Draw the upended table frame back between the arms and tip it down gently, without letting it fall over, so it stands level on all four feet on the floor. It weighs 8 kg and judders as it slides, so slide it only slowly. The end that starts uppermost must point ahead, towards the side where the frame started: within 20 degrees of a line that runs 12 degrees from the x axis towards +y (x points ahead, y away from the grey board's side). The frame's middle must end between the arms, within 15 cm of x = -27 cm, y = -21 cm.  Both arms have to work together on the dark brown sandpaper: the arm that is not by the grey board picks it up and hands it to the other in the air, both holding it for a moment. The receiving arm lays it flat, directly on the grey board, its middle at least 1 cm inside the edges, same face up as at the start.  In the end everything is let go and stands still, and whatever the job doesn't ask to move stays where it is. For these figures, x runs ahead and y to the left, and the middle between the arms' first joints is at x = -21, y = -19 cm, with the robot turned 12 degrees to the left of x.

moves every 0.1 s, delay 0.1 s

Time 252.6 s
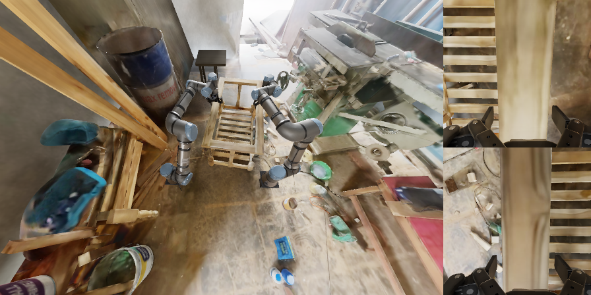C561 R593727482502600496401503515087 L483729498504600505401503515088

R500505499 L499506500
R500505499 L499506501
R500505499 L499505501
R500504499 L499505501
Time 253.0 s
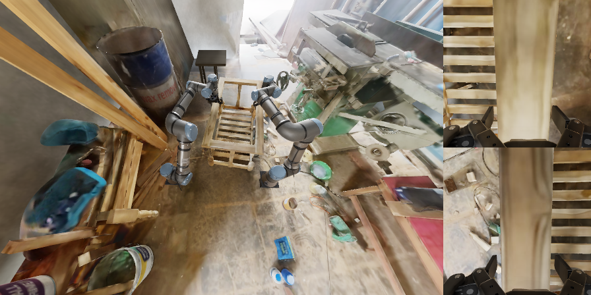C561 R593729482502600496401503515087 L483731498504600505401503515088

R500504499 L499504500
R500503500 L499504500
R500503500 L499503500
R500502500 L499503500
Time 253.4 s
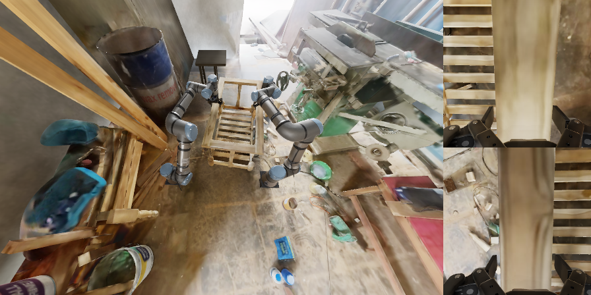C561 R593730482502600496401503515087 L483732498504600505401503515088

L499502500
R500501499 L499502501
R500502499 L499502501
R500502499 L499502501
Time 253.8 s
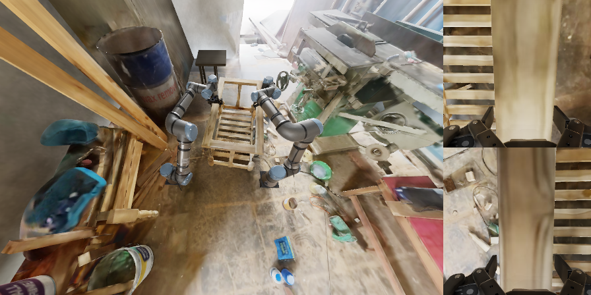C561 R593731482502600496401503515087 L483733498504600505401503515088

R500502500 L499503500
R500502500 L499503500
R500501500501500501491 L499503500500500500495
R500501500501500501491 L499502500500500500495
